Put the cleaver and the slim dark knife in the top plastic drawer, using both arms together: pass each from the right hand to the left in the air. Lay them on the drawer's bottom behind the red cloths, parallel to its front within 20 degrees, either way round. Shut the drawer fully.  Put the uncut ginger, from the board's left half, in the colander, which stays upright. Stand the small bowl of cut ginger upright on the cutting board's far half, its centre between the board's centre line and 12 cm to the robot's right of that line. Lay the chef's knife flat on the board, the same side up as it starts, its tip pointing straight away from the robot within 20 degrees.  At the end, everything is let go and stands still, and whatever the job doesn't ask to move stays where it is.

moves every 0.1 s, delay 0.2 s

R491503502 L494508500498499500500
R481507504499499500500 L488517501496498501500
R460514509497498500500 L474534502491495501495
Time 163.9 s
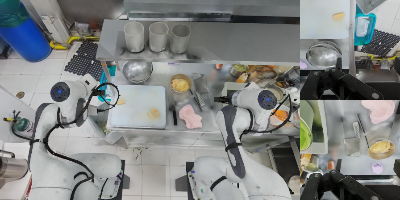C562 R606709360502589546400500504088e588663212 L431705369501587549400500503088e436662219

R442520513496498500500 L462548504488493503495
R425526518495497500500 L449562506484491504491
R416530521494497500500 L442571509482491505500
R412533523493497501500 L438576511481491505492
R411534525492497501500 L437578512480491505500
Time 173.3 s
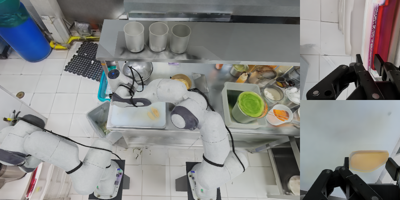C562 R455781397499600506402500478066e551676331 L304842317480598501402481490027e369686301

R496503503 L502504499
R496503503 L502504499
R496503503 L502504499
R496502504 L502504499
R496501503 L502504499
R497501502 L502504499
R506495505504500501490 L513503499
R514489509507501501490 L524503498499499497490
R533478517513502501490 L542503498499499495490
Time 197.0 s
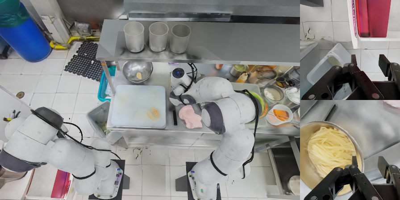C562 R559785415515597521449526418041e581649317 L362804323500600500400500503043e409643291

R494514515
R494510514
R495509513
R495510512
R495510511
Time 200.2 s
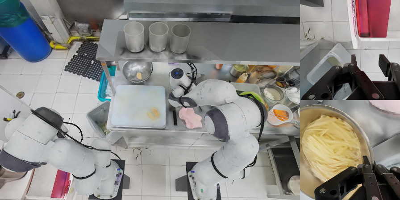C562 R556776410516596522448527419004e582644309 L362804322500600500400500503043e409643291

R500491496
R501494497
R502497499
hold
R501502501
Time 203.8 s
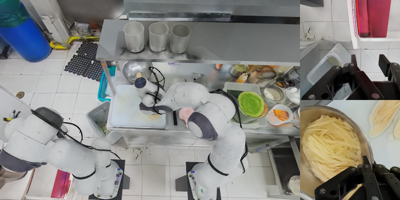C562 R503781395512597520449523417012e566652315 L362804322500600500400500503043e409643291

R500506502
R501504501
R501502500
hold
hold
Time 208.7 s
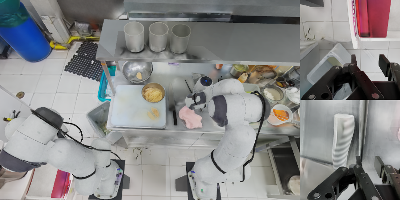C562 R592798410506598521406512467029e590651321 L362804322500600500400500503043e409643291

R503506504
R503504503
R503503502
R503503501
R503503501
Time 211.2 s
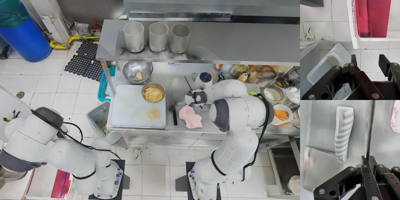C562 R590788411507597521406514469008e589647315 L362804323500600500400500503043e409643291

hold
R501503502
R501504503
R501503504
R500503504
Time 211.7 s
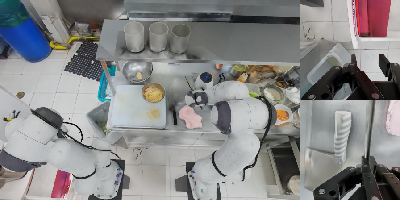C562 R590786409507598521406513470008e590645312 L362804323500600500400500503043e409643291

R500503504
R500503504
R500503504
R500503504
R493498498500499500492 L506492506500503500500
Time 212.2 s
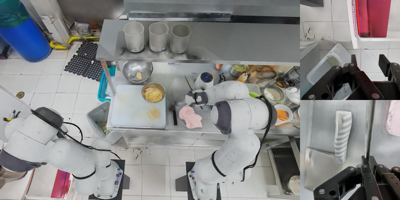C562 R590786409507598521406513469008e590645312 L362804323500600500400500503043e410643291

R486492493500497500492 L512484511501507499500
R472479482499493500492 L524466522501513498500
R461466470499490500492 L533451529502518498500
R450451456499487501492 L543436534502523499500
R444440445499485501492 L550426536502526500500
R438438438499483501492 L555423537502529501500
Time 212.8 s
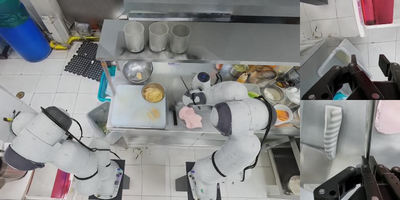C562 R582784407504598520408512462008e589644309 L368797331505600502401505516043e420640290

R434441436499481501492 L557423540504530501500
R430452440499479501492 L563429540505531500500
R427462445499477501492 L567436541506533499500
R423474452499475501492 L573444541507535497500
R421482458498474502492 L577451541508537495500
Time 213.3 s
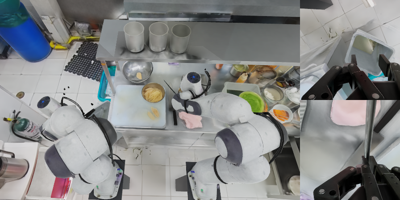C562 R555765390497598518420508440008e585637287 L389770347508600500414507551043e455637281

R419491464498473502492 L584460539508538493500
R417495470497473502492 L588468537508540492500
R415497475497473502492 L592477533507540492500
R411501479496472502492 L595483530507541492500
R416505484496474502492 L597488528507541492500
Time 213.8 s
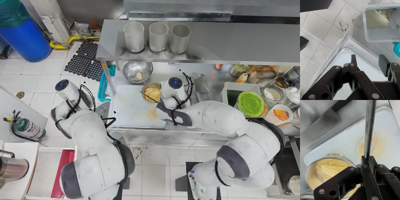C562 R524760375489599513446505416008e583636281 L420754359512599500448507585043e468641265

R422507488496477502492 L599490527506541491500
R440508493496482502492 L594493526505539492500
R456506496497487501492 L588495526504536491500
R475504500498493500492 L569498524503528491500
R487501501498497500492 L554500522502521492500
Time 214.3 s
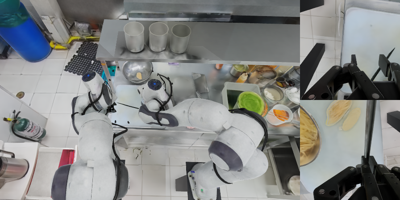C562 R495761367483598506474501403008e576638288 L454750367517599498497502600043e463642258

R495499501 L533502519501513493500
R498498501 L519503516501507494500
R499498501 L511503514501503494500
R499498501 L508502513501502495500
L508501512501501495500
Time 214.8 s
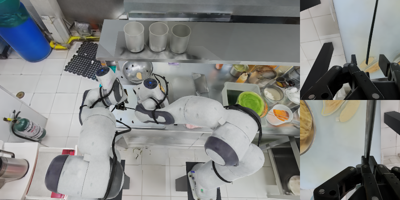C562 R491762367483598504479500402008e574639292 L469749369520598495519502598043e459640262

L507501512501501496500
L506501511501501496500
L505502509501500497500
L503501505
L502501502
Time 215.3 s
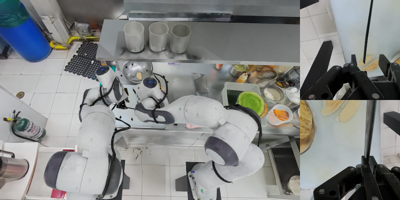C562 R491761367483598503479499402008e574640292 L470749372522597495521500598043e458639264

hold
L500498498
L500498498
L499498498
L498498498
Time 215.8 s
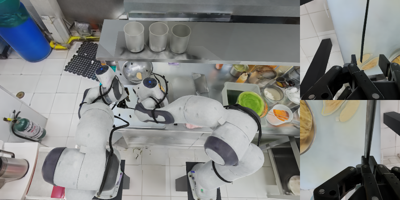C562 R491761367483598503479499402008e574640292 L471750373524597495521500598043e456638266

L498498498
L498498498
L498498498
L498498498
L498499498
L498500498
L499501497
L499502497
L499502497
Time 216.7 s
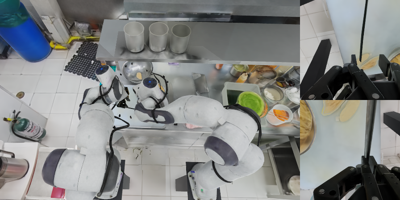C562 R491761367483598503479499402008e574640292 L471749373523597496521499598043e457638265

L499501498
hold
hold
hold
L502508500500500500494
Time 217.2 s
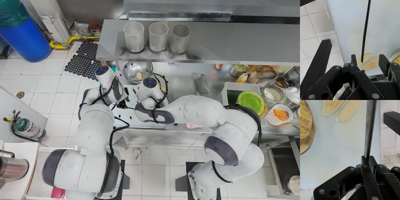C562 R491761367483598503479499402008e574640292 L471750373523597496520500598043e457638265

L503517500499499500494
L505528500499499500492
L508537502
L510537503
L512534504
L511526505
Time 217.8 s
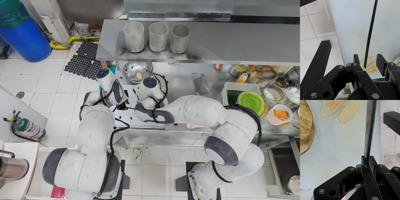C562 R491761367483598503479499402008e574640292 L470755371523597496519500598035e457638266

L511520506
L510514506
L509512505
L508509505
L508508505
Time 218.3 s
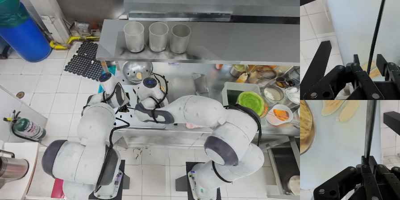C562 R491761367483598503479499402008e574640292 L471761371523597495519500598035e455637271

L508508505
L508508505
L507507504500500499464
L505505504500500499464
L503502503500500499465
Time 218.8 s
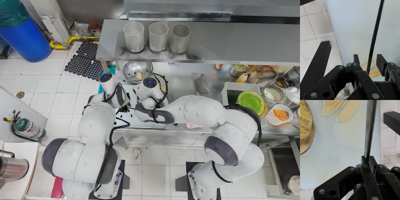C562 R491761367483598503479499402008e574640292 L472763371523597496519500598035e455637272

L502499502500500499481
L501498501499500500493
L501498501500500500494
L501498501500500500494
L501498501
L501498501
L501498501
L501498501
L501498501
L501498501
L501498501
L501498500
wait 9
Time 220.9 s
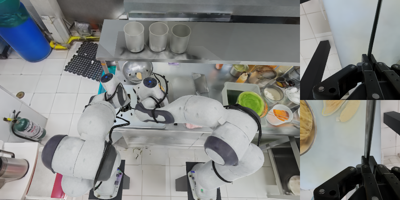C562 R491761368483598503478499402008e574640292 L473764372523597496519500598006e454637274

R499501499500499500523
R499501498500499500523
R499501498500499500522
R501501499500500499510 L497501499
R503502500 L494504497
R504502501 L493505496
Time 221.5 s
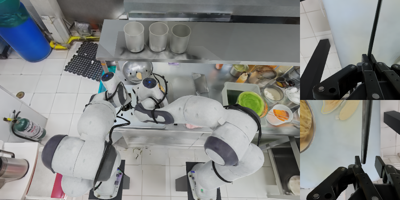C562 R490761367482598503479500402030e574640292 L475762373524597496519500598006e454637274

R504502501 L493505496
R504502501 L493505497
R504502501 L494503499
R504502501 L495501501
R503501501 L496500502
R504491500 L496500503
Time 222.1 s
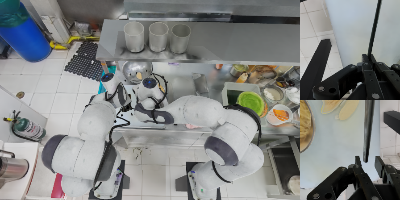C562 R490761367483598503479500402030e574640292 L475764372524597494519501598006e454637274

R505480499 L497500502
R513462499500501500500 L498500501
R521444500501503500500
R545456502501511500506 L489500497499497500494
R566475504500519500506 L479499493499494501494
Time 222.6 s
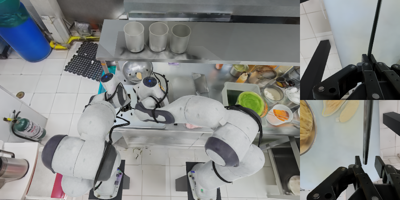C562 R492758368484599503478499402030e575639291 L474764372524597495519500598006e454637274

R582502504500525500511 L457499485498488502494
R589522503499527501505 L439498478497483503494
R589531503499529501509 L422496470496478504494
R586532505500529502500 L414494464494474505494
R584529508501529502509 L411493461494472505494
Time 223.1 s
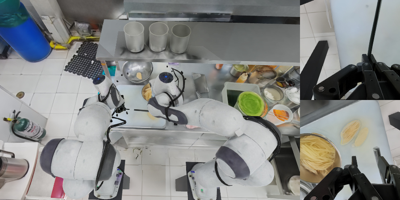C562 R517755372488599506454500411041e582636281 L461765370523597497508501600006e454637272

R582526511501528501500 L412494460493471505494
R582524515501527500506 L415498458494471504494
R582523519501527500500 L417502457493471504494
R582524526501525499500 L420508454493471503494
R582527531501524498500 L422513452493471503494
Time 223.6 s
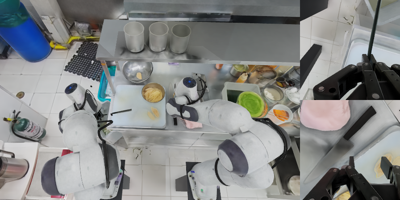C562 R549768377491599508425499433051e586636282 L425765357518598498474506596006e456638266

R581530536500523497500 L425519450494472503494
R579532541500523497500 L426525450494472503494
R576531545499522497500 L429533448494473503494
R574530548499521497500 L431539448493473502494
R563526544499517497500 L433545446493474501494
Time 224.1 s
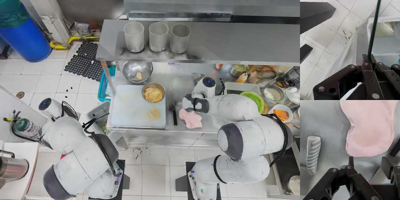C562 R581777386497599511408502460052e589638291 L394770338514599499442509581006e455638270

R554523539500514497500 L435549445493475501494
R537517530500510498500 L437551445494475501494
R524511523500507498500 L437552445494475500494
R513506517501504499500 L436553445494476500494
R508502513 L435555443494476500494
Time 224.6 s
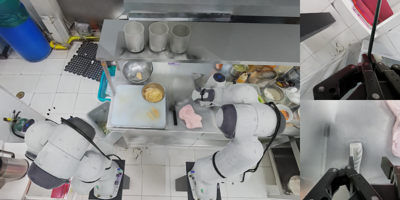C562 R603785397502600509402504480052e592643306 L370784315510599497420509559006e438636280

R505500509 L434556443493476500494
R505500507 L435558442493477501494
R504500507 L435559442493477501494
R504500507 L435559441494477501494
R504500507 L439556445495478501494
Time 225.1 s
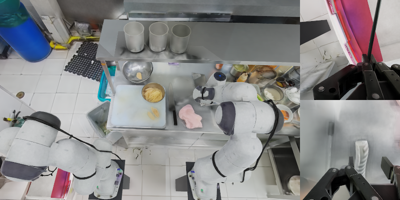C562 R605786399503600509402505483052e593644309 L348800292508600495406509533006e410642285

R504500507 L443553450496479501494
R503500506 L455544464497483500494
R502501504 L466535476498486500494
R500502502 L479524491499490500494
R499502501 L489515499499493500494
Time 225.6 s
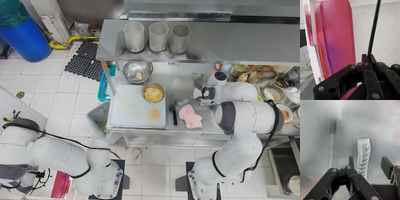C562 R606786401503599509402505483052e593644309 L328816271508599491401509511006e387656285

L495509504500495500494
L498506505500495500494
L499505505500496500494
L500505505500496500494
L500505505500497499494
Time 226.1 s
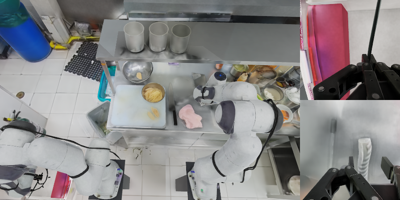C562 R606787401503599510402505483052e593644310 L324820269508599490401508506006e382660285

L500505504
L500505502
L500503501
hold
hold
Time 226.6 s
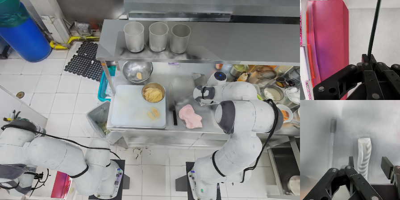C562 R606787401503599510402505483052e593644310 L324821270508599491400508503006e382661285

hold
L501498499
L501498499
L501498499
L501498499
L501498499
L501498499
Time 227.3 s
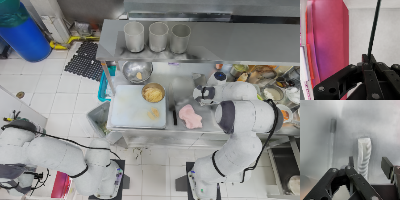C562 R606787401503599510402505483052e593644310 L324821270508599491400509503006e381662286

hold
R500506502 L502510500
R501513504 L502521501
R501522505 L504541502500500498494
R501530506 L504560503500500497494
R501536506 L501573506501500496494
R500539507 L498581507502500495494
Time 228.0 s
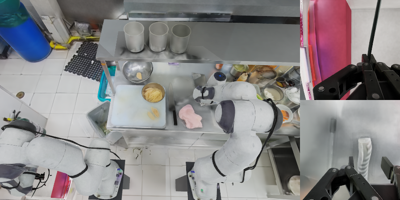C562 R606788401504599510402505483052e593645312 L326825270511599490401511503006e379665286

R500536507 L496584507503500494494
R500533508 L495583506504499492494
R501525507 L496576506507498492494
R501517506 L498569506509498492494
R501511505 L498562505512497492494
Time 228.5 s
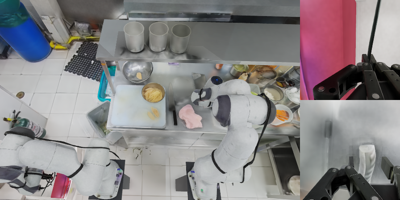C562 R606799402504599510402506482052e594650320 L328850271521597491402521503006e366684285

R500506504 L500557504514497493494
R500505504 L500550504514497494494
R500505503 L500545504514497495494
R500505503 L501532506510499497494
R500505502 L500522508507500499494
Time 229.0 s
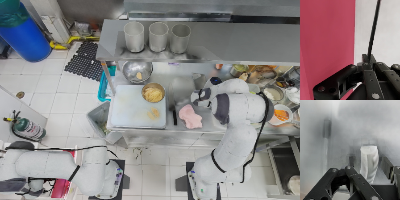C562 R606802403504599510402506482052e594652322 L329870271531595503405531501006e360703275

R500504502 L499513507504500500494
R499503502 L500507507
R499502501 L501506506
L502506507
L502506506
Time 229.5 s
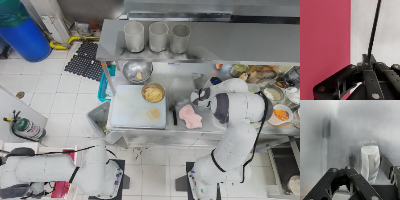C562 R606803403504599510402505483052e594653323 L329875271533594509405533502006e360710270

L501505504
L500503501
hold
hold
hold
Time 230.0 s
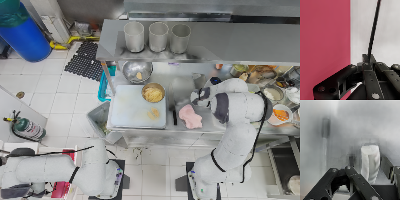C562 R606803404503599510402505483052e594653324 L329877273533594511406533503006e359711270

hold
hold
hold
R500499499500500500460 L500500500500501500514
R500499499500500500460 L500500500500501500512
R500499499500500500460 L500500500500501500512
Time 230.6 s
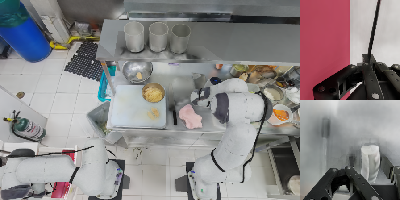C562 R606803404503599510402505483051e594653324 L329877273533594511406533503006e360711269

R501498497499500500468
R501498497499500500471
R501498497499500500471
R501498497499500500471
R501498497
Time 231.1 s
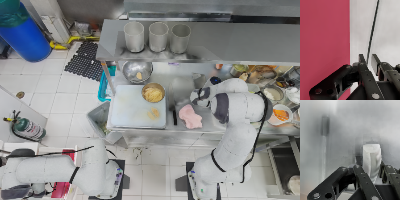C562 R606803404503599510402505483029e594653323 L329877273533594511406533503017e360711269

R501498497
R501498497
R501498497
R501498497 L499491501499500502500
R501498497 L497482503498501504500
R501498497 L494466508496501507500
R501498497 L495449511495501509500
R501498499 L498431517494501510500
R501498500 L503418520493500510500
R501498500 L507408523493499511500
L510402524493499511500
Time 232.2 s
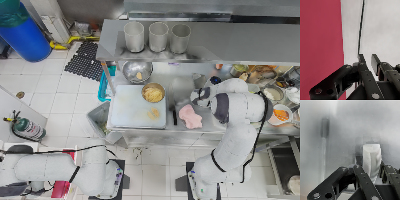C562 R606802403503600509402504482029e594652323 L324867276523597508403523505017e361701273

L513407521494499511500
L515415517494498510500
L515433510495498508500
L514450505495498506500
L511469500496497504500
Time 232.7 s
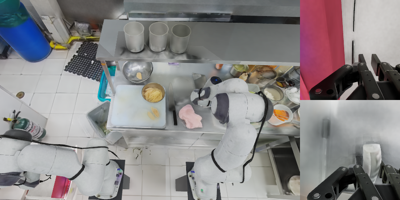C562 R606802403503600509402505483029e594652323 L322838287510599503401510506017e370676282

L509482497497497503500
L507491495498497502500
L505494495498497502500
L504494495498497502500
L503494496498498502500
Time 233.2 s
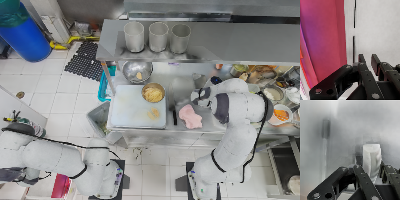C562 R606802403503600509402505483029e594652323 L324830289507600501400506506017e376667285

L504493497
L503493499
L502494500
L501496500
hold
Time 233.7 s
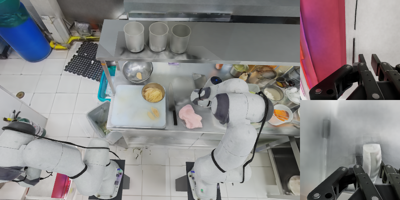C562 R606802403503600509402505483029e594652323 L325829288505600499400505503017e377666286

hold
L499502499
L499502500
L499502500
L499502500
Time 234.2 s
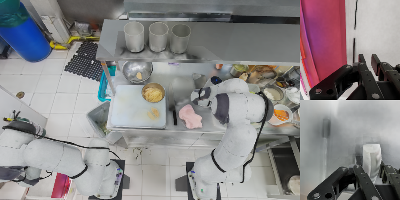C562 R606802403503600509402505483029e594652322 L325828287505600499400505504017e379665286

L499502500
L499502500
L499502500
L499502500
R498492496500499499490 L501493505
R496482493500498499490 L504484509
R493466487499495497490 L509463519
R492453482499494495490 L516444528
R493443477498493492490 L527425538502501498500
R493438474497494491490 L535412543502503498500
R493438472497494488490 L547411546505506496505
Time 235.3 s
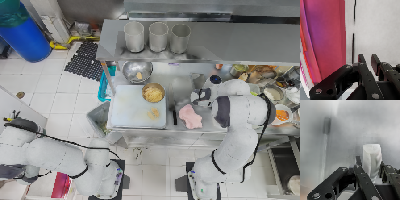C562 R604795401505599510403507478029e593648316 L325821293504600499400504504017e384660287

R494439472497494486490 L555415548507509496505
R496444473497493482490 L563424551510513494509
R497448475497493479490 L567433553512516494505
R498462478498493476490 L570438555514519493509
R498474480499493475490 L570441556515521493506
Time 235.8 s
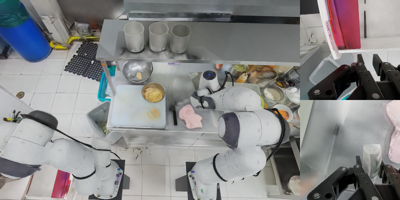C562 R601774392522597507408523467029e591639296 L340793310509599504401509514024e410643287

R498489483502492475490 L569442556516521493510
R498498485504492475490 L568442557516521494506
R496491483506493478490 L570442556516521494509
R494480480506494481490 L573443555517522494500
R489456477505496487490 L577445552517522494507
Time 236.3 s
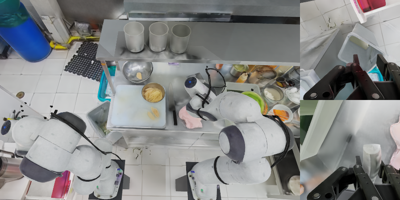C562 R599768384549587511423549458029e589637286 L363773330522596515409515539037e435636283

R487435475505498491490 L579447549518521494500
R482420474502496496490 L583450545518521494506
R477415470497494501490 L585451542518521494500
R468415470488487506490 L588453538518521494500
R462418472481481509490 L590455535518520493500
